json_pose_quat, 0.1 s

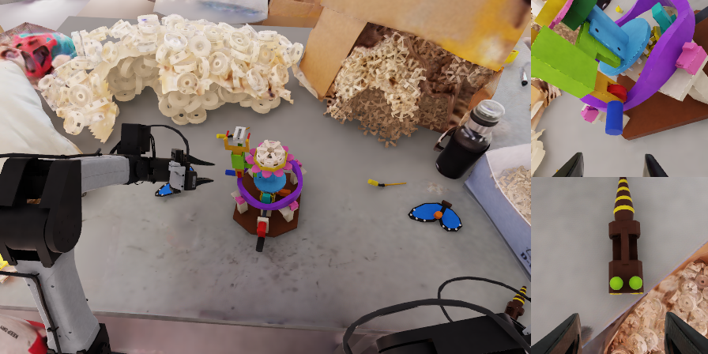R 152 -549 69, 54 -35 -77, -58 -82 -3, 53. L 442 108 109, 33 -88 -35, -72 1 -69, 37. Camera -48 -95 761, 60 7 -80, 12 -99 0
{"right": {"position": [0.152, -0.549, 0.069], "rotation": [0.092, 0.894, -0.289, 0.330], "gripper": 0.053}, "left": {"position": [0.442, 0.108, 0.109], "rotation": [0.107, 0.428, -0.702, 0.559], "gripper": 0.037}}

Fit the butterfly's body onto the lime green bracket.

{"right": {"position": [0.150, -0.553, 0.065], "rotation": [0.100, 0.894, -0.290, 0.328], "gripper": 0.054}, "left": {"gripper": 0.038}}
